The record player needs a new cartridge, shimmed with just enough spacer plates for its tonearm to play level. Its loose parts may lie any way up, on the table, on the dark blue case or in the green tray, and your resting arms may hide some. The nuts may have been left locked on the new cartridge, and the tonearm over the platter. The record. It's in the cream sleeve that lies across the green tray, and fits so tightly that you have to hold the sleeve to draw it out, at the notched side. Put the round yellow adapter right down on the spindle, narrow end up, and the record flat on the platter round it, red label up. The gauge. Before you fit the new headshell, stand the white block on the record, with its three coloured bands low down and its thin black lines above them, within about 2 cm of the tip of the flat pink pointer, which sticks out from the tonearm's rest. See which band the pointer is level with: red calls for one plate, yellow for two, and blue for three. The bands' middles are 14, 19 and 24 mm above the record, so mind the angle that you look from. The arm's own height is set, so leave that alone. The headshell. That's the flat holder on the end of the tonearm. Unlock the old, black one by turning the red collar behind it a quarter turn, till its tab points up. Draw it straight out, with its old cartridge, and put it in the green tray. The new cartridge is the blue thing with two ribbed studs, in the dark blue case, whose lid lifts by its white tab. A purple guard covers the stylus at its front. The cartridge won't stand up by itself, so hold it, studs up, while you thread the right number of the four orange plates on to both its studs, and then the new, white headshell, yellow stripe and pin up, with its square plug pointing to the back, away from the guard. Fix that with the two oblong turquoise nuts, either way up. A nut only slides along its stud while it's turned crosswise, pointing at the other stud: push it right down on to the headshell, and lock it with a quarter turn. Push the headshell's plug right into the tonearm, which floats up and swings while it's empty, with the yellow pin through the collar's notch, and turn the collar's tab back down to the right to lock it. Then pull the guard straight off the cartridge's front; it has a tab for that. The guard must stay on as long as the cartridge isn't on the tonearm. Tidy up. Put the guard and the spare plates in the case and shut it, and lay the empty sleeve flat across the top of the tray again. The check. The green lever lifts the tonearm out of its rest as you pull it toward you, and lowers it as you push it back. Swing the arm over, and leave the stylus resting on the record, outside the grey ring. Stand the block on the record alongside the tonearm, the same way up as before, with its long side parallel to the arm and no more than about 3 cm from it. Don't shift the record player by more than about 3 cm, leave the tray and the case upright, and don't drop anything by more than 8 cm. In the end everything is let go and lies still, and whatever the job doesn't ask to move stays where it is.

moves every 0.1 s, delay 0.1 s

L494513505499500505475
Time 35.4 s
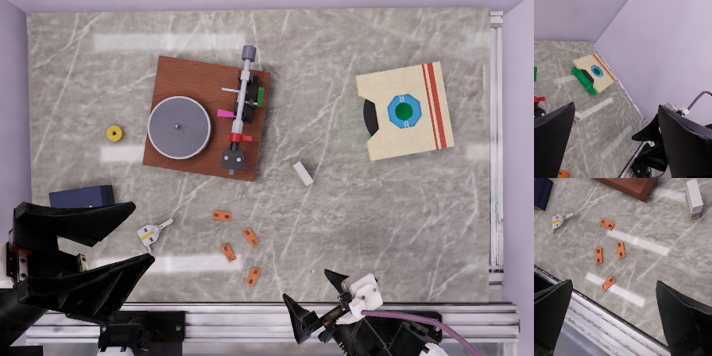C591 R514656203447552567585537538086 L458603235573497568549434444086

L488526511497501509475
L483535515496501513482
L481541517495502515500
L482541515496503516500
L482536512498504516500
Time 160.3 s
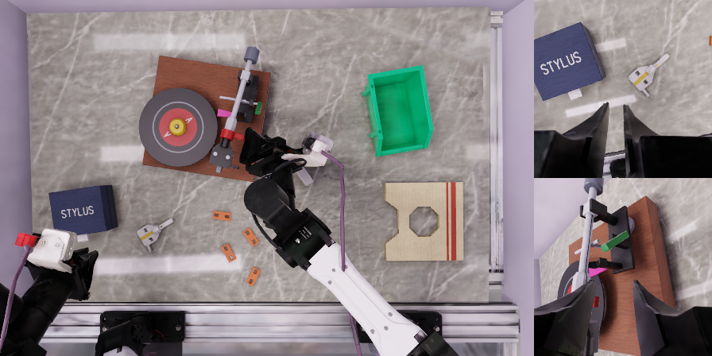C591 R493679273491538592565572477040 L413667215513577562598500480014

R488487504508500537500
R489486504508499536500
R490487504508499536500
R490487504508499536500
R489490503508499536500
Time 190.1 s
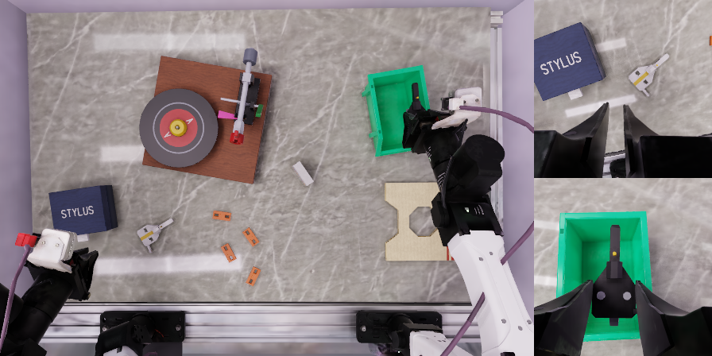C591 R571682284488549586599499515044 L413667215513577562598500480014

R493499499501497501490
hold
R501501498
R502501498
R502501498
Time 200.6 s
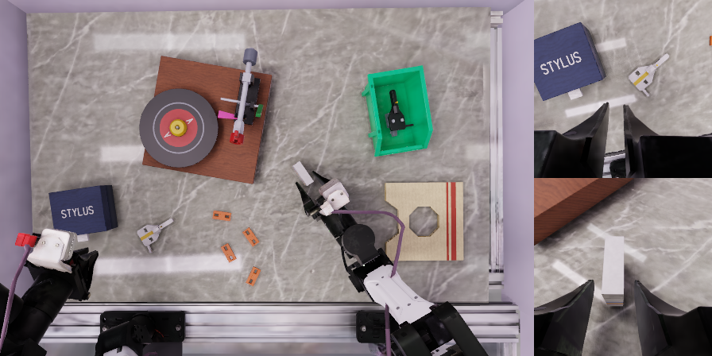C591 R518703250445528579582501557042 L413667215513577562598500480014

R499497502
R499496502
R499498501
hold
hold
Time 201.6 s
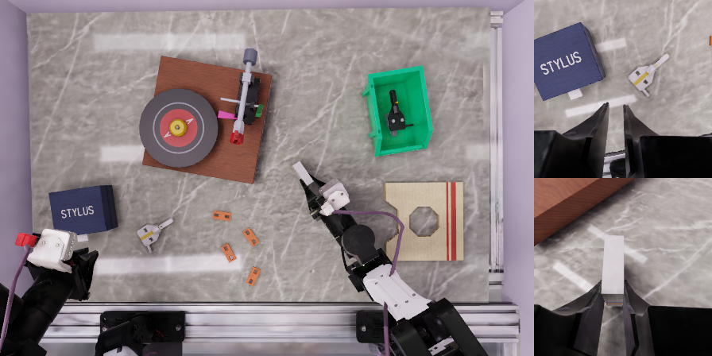C591 R518703250445526579582501557018 L413667215513577562598500480014

R499500500500500499483
R500491500
R500482500
R500474500
R500466501
R499472503
R498481504
R498491503
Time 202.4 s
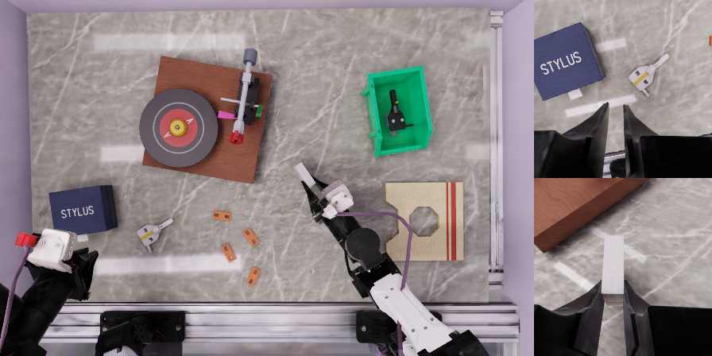C591 R518696249445527579582501557018 L413667215513577562598500480014

R499495503
R498491504
R498489505503500502490
R498488505503500502490
R498489504503500502490
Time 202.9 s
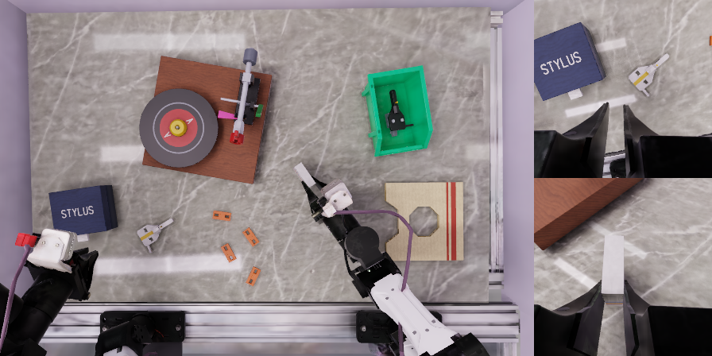C591 R518697249445529578582502557018 L413667215513577562598500480014

R498491502503499501490
R498493501
R499496501
hold
hold
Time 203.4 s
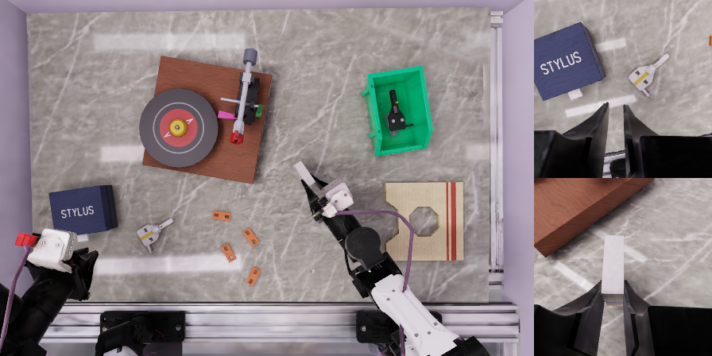C591 R518695250445527579582501557018 L413667215513577562598500480014

hold
hold
R495485502506502505490
R490470503511504510490
R482450507512508513490
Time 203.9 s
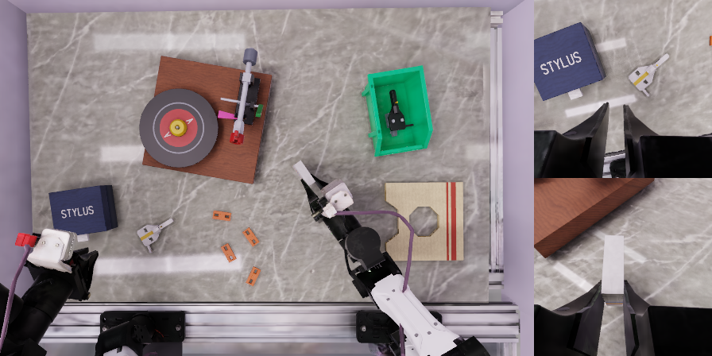C591 R517694250445525579582501557018 L413667215513577562598500480014

R476436509512511515490
R472428513508514516490
R472428517505517516490
R470445520498520514490
R468463521493523512490
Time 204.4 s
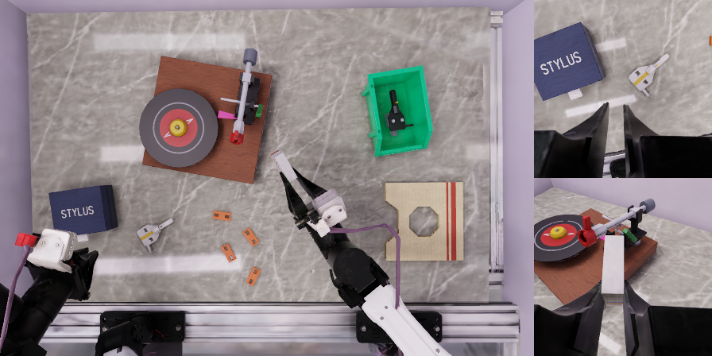C591 R502662255450497587586508550018 L413667215513577562598500480014

R468485522490523509490
R469505523487524506490
R473523523486523503490
R474527523485523501490
R472521521487523501490
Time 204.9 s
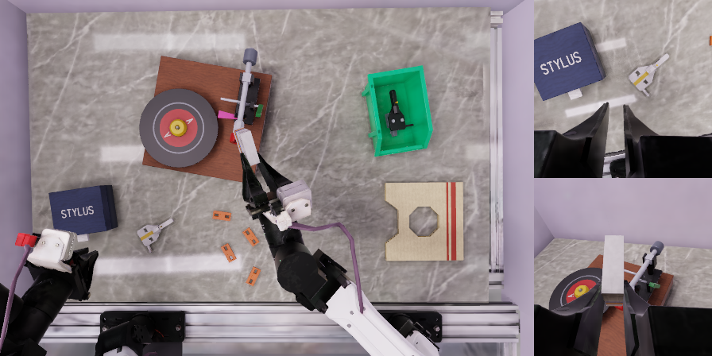C591 R487649261468495595592522532018 L413667215513577562598500480014

R470515520488522501490
R481518513490518500490
R481527513489518496490
R479535514488519493490
R472535518488520492490
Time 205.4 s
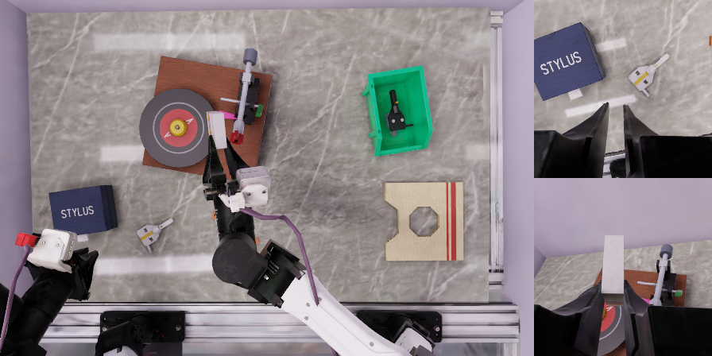C591 R475645268488499599595530512018 L413667215513577562598500480014

R473551514487517489490
R482567510486515486490
R489577509485513484490
R497566506488511486490
R501565505488508486490
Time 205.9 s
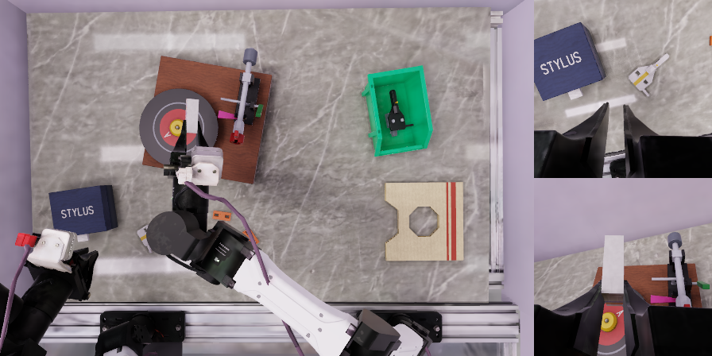C591 R463654275503508600596526495018 L413667215513577562598500480014

R505560504489506486490
R504555505490506488490
R504554506491505488490
R505550503492505489490
R508547502492504488490
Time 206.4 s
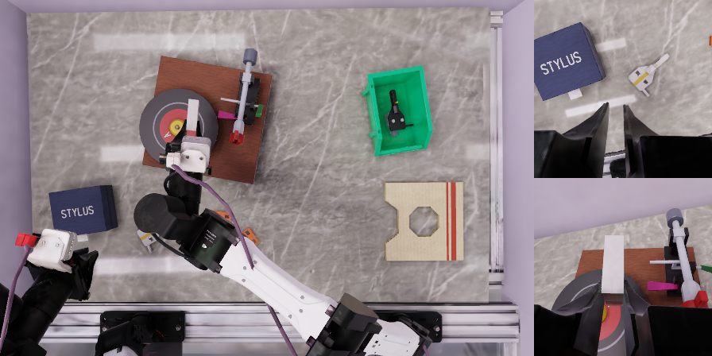C591 R461666276506516599598517491018 L413667215513577562598500480014

R509541503492504489490
R509537504492504490490
R509536504492504490490
R511538504491504490490
R511540504491504489490
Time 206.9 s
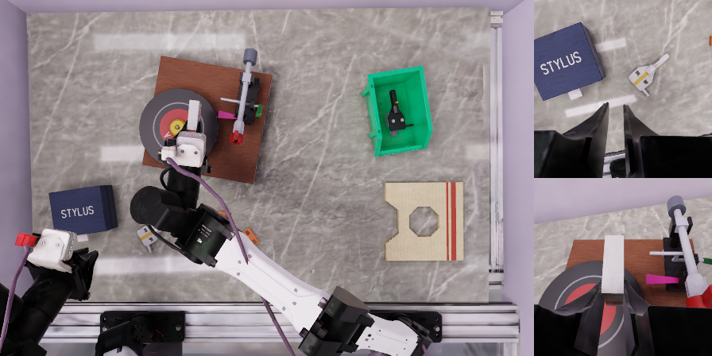C591 R460671277508520598599512490018 L413667215513577562598500480014

R511541503491503489490
R510540503491503489490
R510537502492503490490
R510533501494503492490
R511530500495503493490
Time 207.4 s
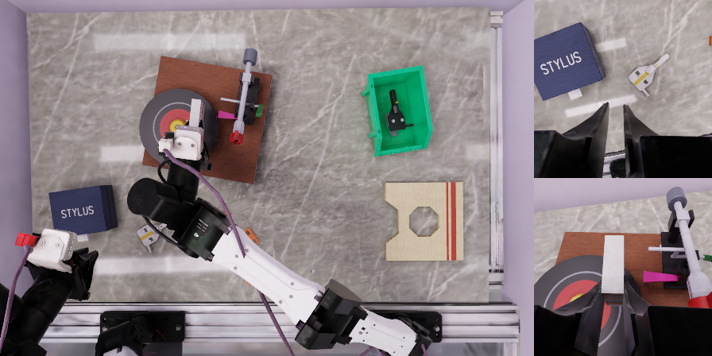C591 R461675278510524597599506488018 L413667215513577562598500480014

R511529500495503493490
R511529500495503493490
R510528500495503493490
R509527500496502494490
R508522500497502495490
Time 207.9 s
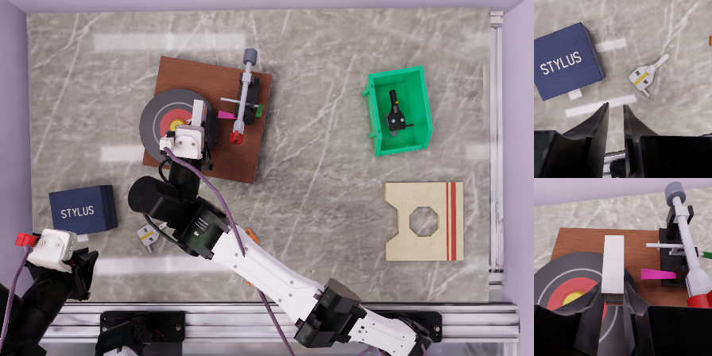C591 R462678278511526596599504488018 L413667215513577562598500480014

R506513500498502497490
R503504500
hold
R500496500
R499493501
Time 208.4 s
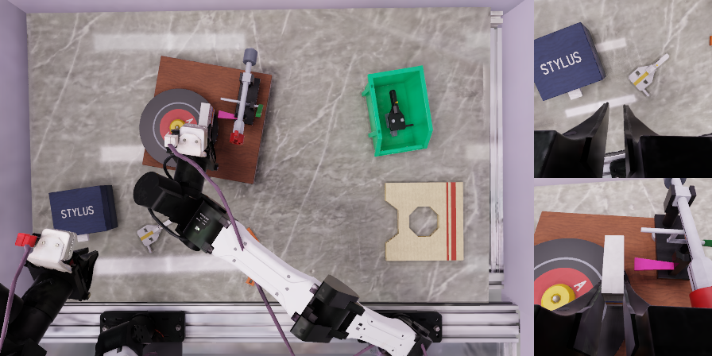C591 R463684278513529595599498487018 L413667215513577562598500480014

R499492501
R499492501
R499493501
R499495500
R499497500
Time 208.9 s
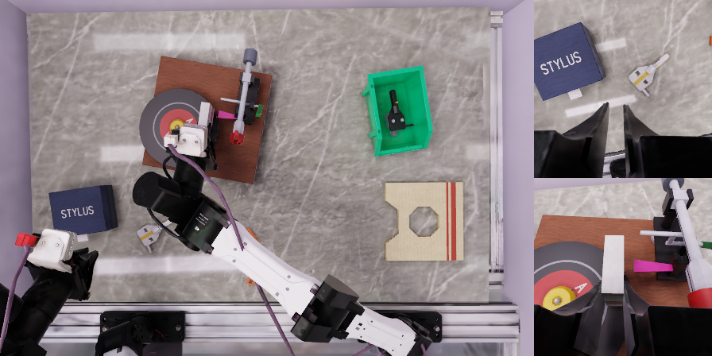C591 R463683278514528595599499486018 L413667215513577562598500480014

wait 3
R499501500501499500490
R499503500
R499505500
R500508499
R501510498
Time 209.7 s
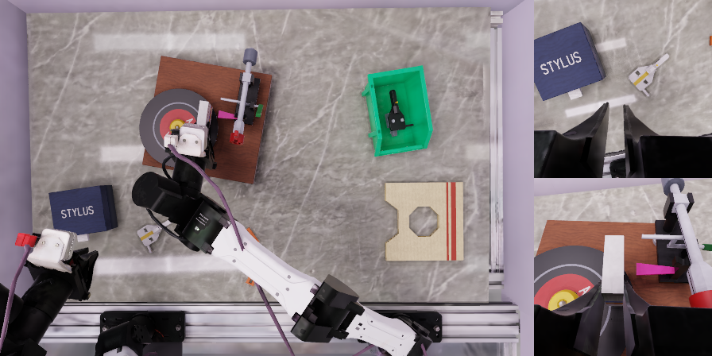C591 R463682279513527595599502485018 L413667215513577562598500480014

R502511498
R501510498500499497490
R502508498499499497490
R501505498
R501505498
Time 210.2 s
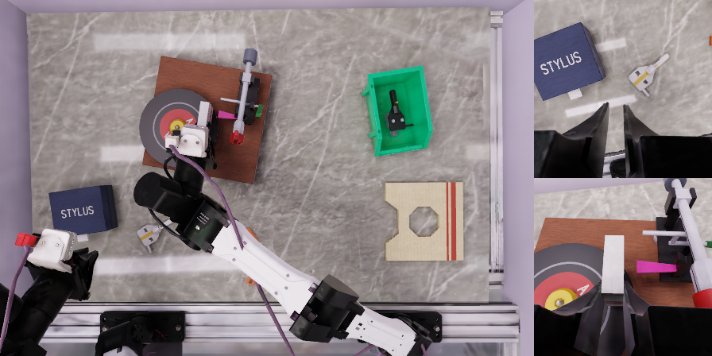C591 R463684279513527595599502486018 L413667215513577562598500480014

R501505498
R501505498
R501505498
R501504498
R500502499
hold
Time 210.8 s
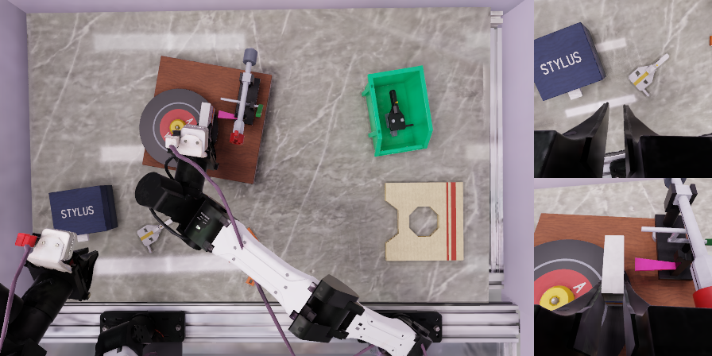C591 R463685279514527595599500486018 L413667215513577562598500480014

R500499499500499500514
R500499499500499500514
R500499499500499500513
R499494500
R498491501
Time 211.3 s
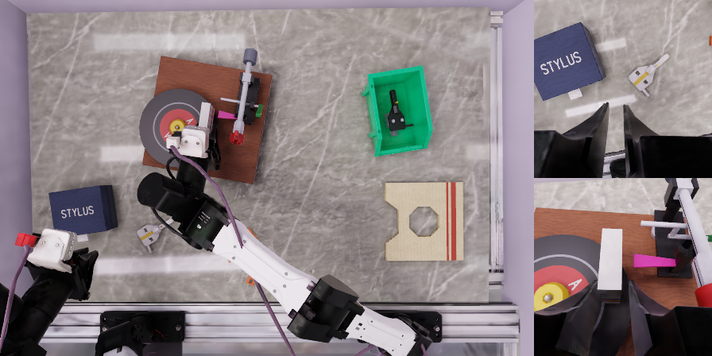C591 R464687278514527595599497486031 L413667215513577562598500480014

R498492500
R498492500
R496478483
R494463466
R496465468
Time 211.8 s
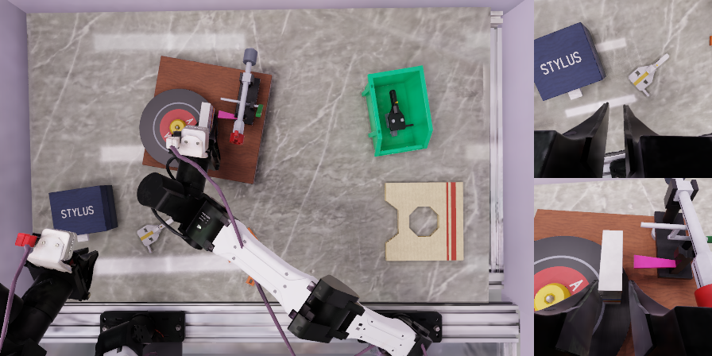C591 R464686278514527595599498486031 L413667215513577562598500480014

R497472475
R502490487
R508508497498504497500
R511516502497504496500
R510515502498504496500
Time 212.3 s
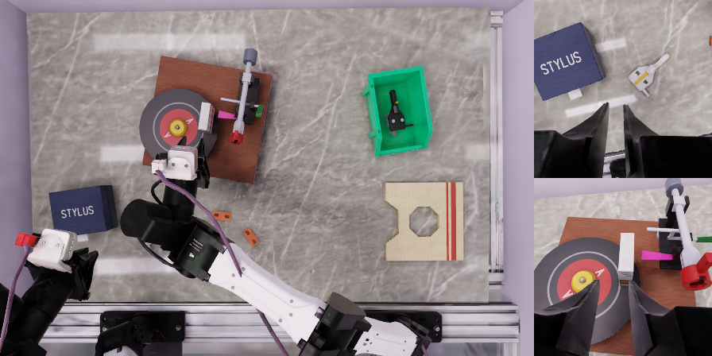C591 R460674269509526596599503490031 L413667215513577562598500480014

R507512503499503497500
R505510502499503498500
R502510501
R499509500
R497507501
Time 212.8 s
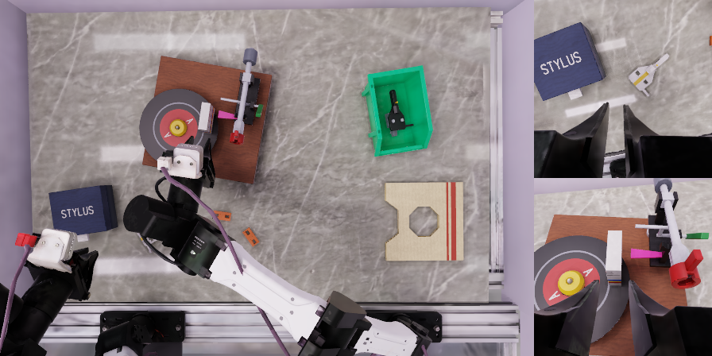C591 R463676270514527595599500486031 L413667215513577562598500480014

R497503501
R498499500
R498496500
R498495500
R498495500
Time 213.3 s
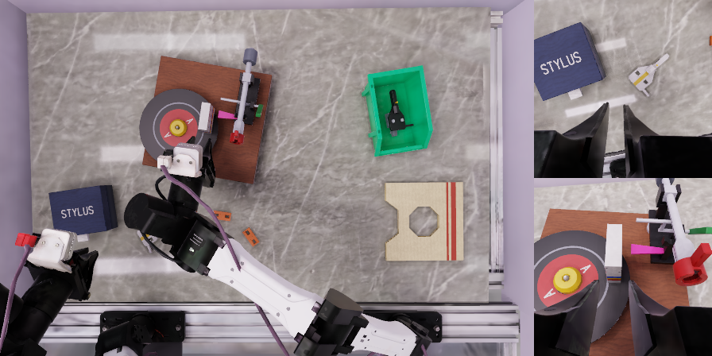C591 R462678270514528595599499486031 L413667215513577562598500480014

R498497500
hold
hold
hold
R499493495 L497509498499501508486
R499486490 L494519497498501516486
